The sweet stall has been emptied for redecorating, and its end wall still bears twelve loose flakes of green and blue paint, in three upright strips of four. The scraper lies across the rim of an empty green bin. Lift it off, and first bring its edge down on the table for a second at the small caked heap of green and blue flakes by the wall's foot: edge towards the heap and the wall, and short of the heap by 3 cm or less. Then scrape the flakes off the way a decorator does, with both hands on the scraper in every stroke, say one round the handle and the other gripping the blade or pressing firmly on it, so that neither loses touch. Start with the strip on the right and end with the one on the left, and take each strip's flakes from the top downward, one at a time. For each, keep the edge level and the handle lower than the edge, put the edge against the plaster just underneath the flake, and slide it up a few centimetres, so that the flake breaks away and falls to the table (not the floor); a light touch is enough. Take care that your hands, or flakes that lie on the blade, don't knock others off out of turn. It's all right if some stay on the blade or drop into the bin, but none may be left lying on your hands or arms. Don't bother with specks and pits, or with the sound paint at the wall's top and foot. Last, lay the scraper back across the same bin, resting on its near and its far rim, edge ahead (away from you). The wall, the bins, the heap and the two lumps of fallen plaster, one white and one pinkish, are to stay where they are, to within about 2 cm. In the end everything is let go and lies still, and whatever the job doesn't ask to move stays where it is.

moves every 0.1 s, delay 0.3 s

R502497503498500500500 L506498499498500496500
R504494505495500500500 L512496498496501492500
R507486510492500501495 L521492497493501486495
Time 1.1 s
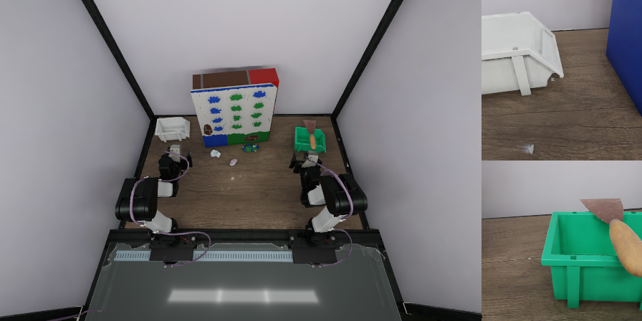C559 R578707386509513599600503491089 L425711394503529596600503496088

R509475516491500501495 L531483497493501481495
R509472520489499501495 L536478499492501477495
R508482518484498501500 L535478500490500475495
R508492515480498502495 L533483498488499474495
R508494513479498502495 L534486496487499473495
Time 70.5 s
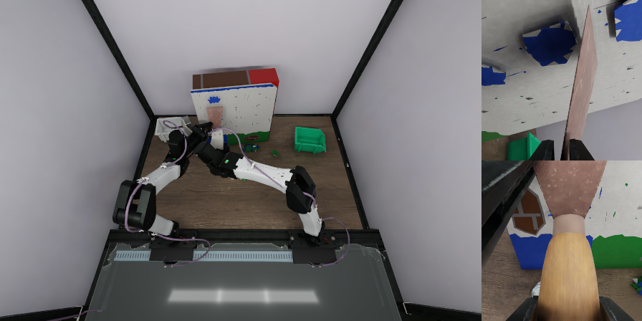C559 R474679383489545589599501512028 L469668402559501580526405482007

R498499500 L501497499
R498499500 L501498499
R498499500 L501498499
L501498499
L501498499
L502499499
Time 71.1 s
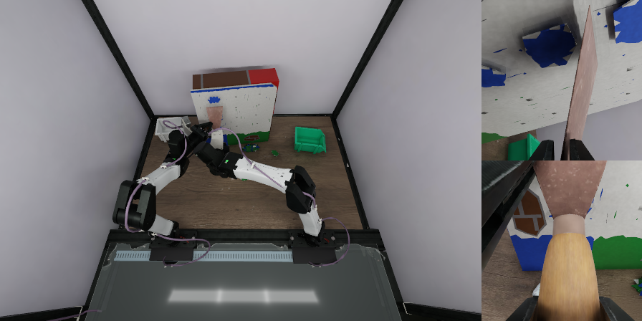C559 R474679383489544589599502512028 L469668402559501581526405482007

L502499499
L502500499
L502500499
L502501499
R498502504500499500490 L500501503
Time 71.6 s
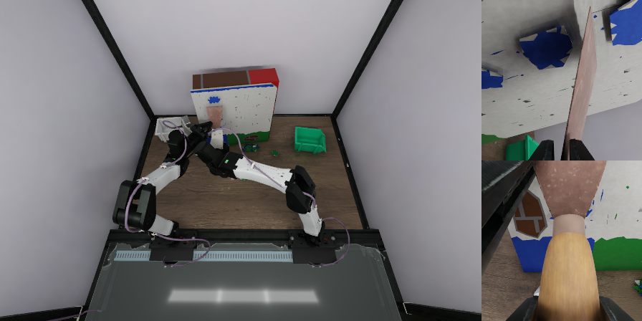C559 R474679383489544589599503511028 L469668402559500581525405482007

R497502508 L497502508
R496502511 L497502511
R497503514 L498503514
R500500512 L501500513
R502497509 L503497510
R503490505 L503490505
R503487502 L504487503498503501500
R503481501 L503481502498502501500
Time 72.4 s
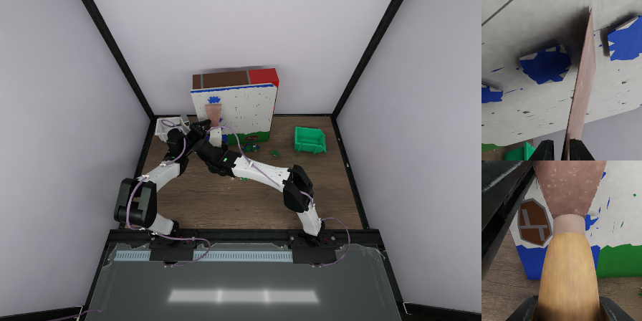C559 R472678385488543590599504511028 L467666404558498582525405480008

R502476501 L503476501
R502476501 L502476501
R501480500 L502480500
R502489499499498497490 L502490500497501503500
R503496498498498495490 L502498499495501503500
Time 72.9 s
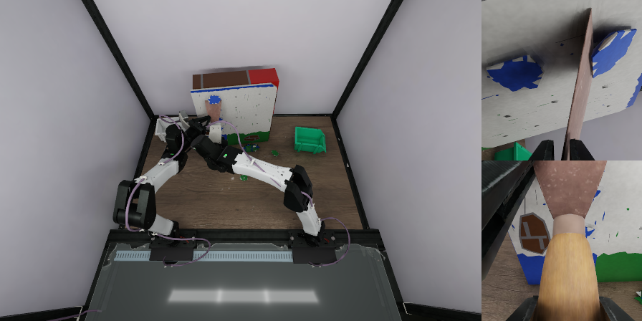C559 R472671386488543590599505511028 L468660405559497581523405479008

R504502492498498494490 L503504493494501503500
R505505485498498494490 L504507487494501503500
R505518481498498494490 L504521482495501503500
R507531477498499494490 L506534479496502503500
R508542482497499494490 L507545483496502503500
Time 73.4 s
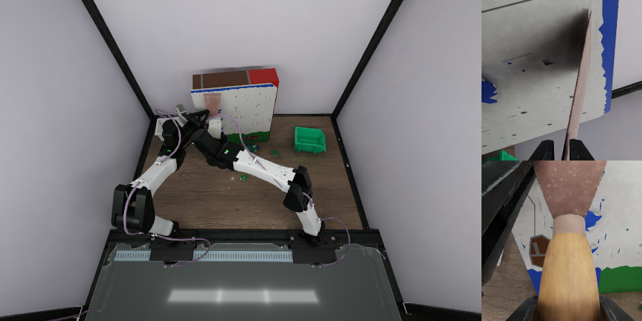C559 R472664385487541590599508511028 L468652404558494581522405477008

R508544489498499494490 L508546491497503503500
R507542495499499494490 L507543496499503503500
R508541497499499494490 L508542498500503502500
R508541498499500494490 L508542499501503502500
R508538498499500494490 L508539499501503502500
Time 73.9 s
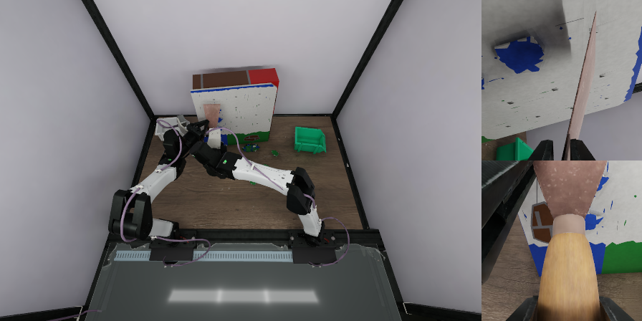C559 R471675380486542590599508512028 L466663399557499582524405482008

R508534499499499494490 L507535500501503502500
R507525499499499495490 L506526500500503503500
R506524501499499495490 L505525502500503503500
R505523502499499494490 L504524503499502503500
R505526503499499494490 L503527504499502503500
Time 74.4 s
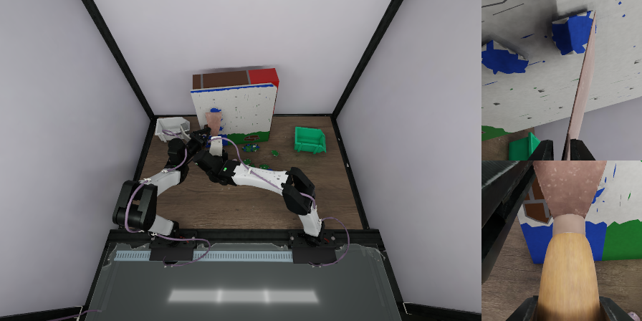C559 R471686380486542590599507512028 L467674398558498581523405481008

R505525502498499493490 L503528503498502503500
R505524502498498493490 L502526503498502503500
R504522503498498493490 L502525504497502503500
R504521503498498494490 L502524504497502503500
R504521503497498494490 L501523505497502503500
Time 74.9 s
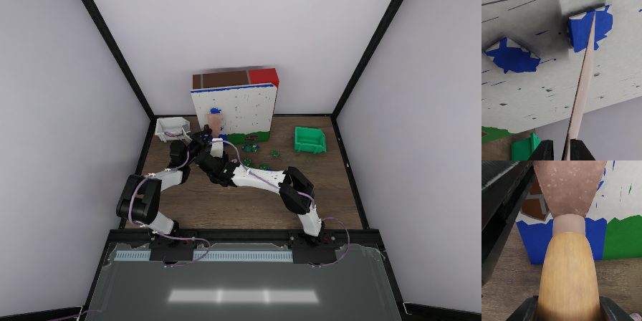C559 R472689381487541590599508510028 L467677399558496581523405479008

R504520504497497494490 L501522505497502503500
R504518503497497494490 L502520504497502503500
R505516502497497494490 L502518503497502503500
R505515501497497494490 L502518502497502504500
R505515500497497494490 L503517502496502504500
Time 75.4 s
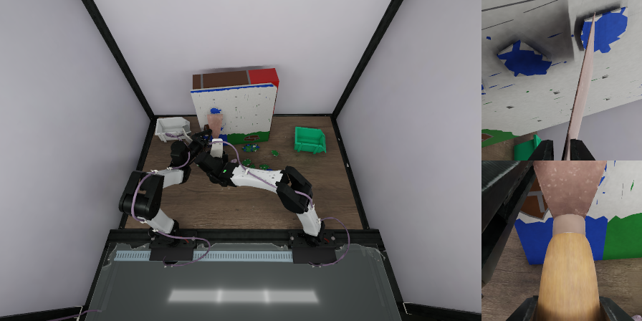C559 R471691382488540591599508510028 L467679401558495581522405478008

R505515500497497494490 L503517502496502504500
R506515500497497494490 L503518502496502504500
R505514500497497494490 L503517502496502503500
R505511499497498494490 L503513501497502503500
R504506498498499494490 L502508500498502503500
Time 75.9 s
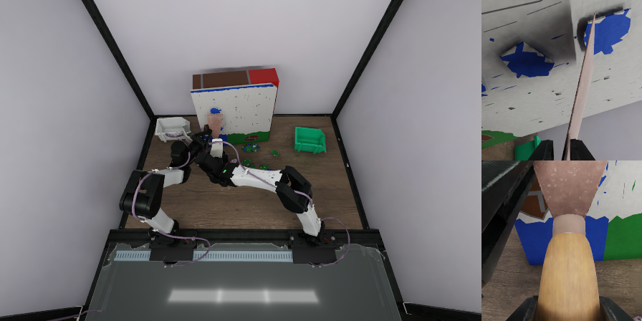C559 R471692383487540591599508510028 L467680401558495581523405478008

R503503498499499496490 L502504499
R502502498500500497490 L501502499
hold
hold
L500498500
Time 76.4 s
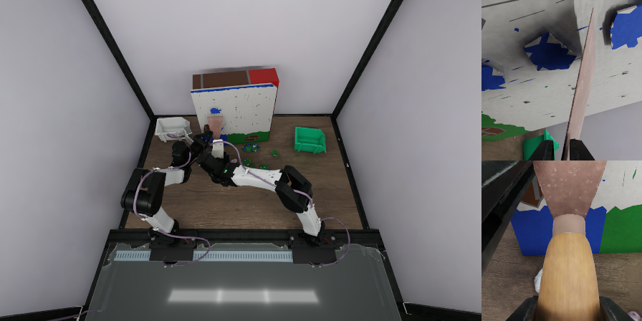C559 R472695383487543589599504512028 L467684402559499581524405481008

R499498500 L500497500
R499497500 L500496500
R499497500 L500496500
R499497500 L500496500
R499498500 L500497500
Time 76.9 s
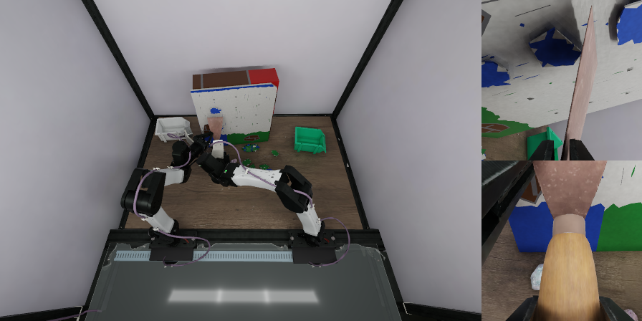C559 R473696383488544589599502512028 L468685401560501580525405482007

R499498500 L500497500
R499497504 L500496504
R499497509 L500496509
R499497512 L499497512
R498498514 L498498514
R497497511 L497497511
R497494507 L497495508
R497488503 L497489504
R498483501 L497484502
R498477500 L497478501
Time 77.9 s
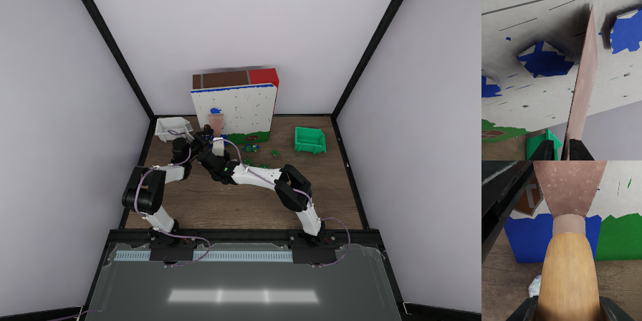C559 R473694386489542590599503511028 L468683404561500579526406480007

R497471500 L497471500501498498500
R497465499500498503490 L497465500502498498500
R496461499501498504490 L497460499504498497500
R497463499501498504490 L498462499505498497500
R498465498501499504490 L499464499505498497500
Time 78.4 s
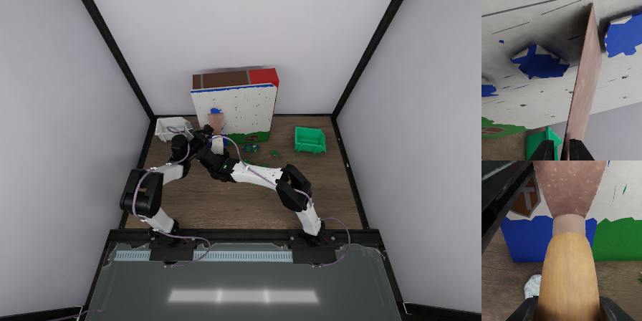C559 R473692386491544589599499511028 L468681404561504579527405484007

R499471492501499504490 L501469492505498497500
R500475486501499505490 L502474486505498497500
R502491481501499505490 L503490481505498497500
R503508478500499504490 L505507479504498497500
R504525482499499504490 L505526483503498497500
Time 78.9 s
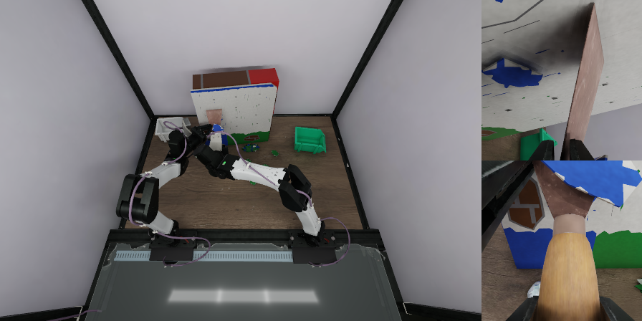C559 R473686385490544589599499511028 L467674404561505579527405485007

R502533489499500503490 L504534490503498497500
R501533495500500504490 L503533496504498496500
R501533499500500504490 L503532499505498496500
R499533500500500504490 L501533500504497497500
R497530500500499504490 L498530501504496497500
